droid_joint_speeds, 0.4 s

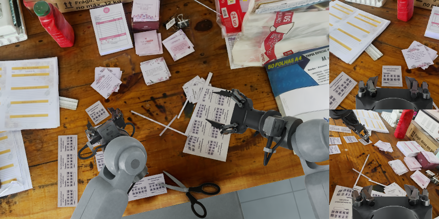R joints 96 -63 -139 118 -15 -12 -60, 404 -161 106, 53 59 -61, 85 -42 33, 75. L joints 57 -73 6 -104 -64 28 -78, 462 149 25, 59 26 -76, 40 -91 0, 66. Camera 168 20 1200, 23 -5 -97, -21 -98 0

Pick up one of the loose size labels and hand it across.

[0.00, 0.00, 0.00, 0.00, 0.00, 0.00, 0.00, 0.17, -0.02, 0.04, 0.06, 0.05, -0.02, -0.09, 0.03, 0.27]
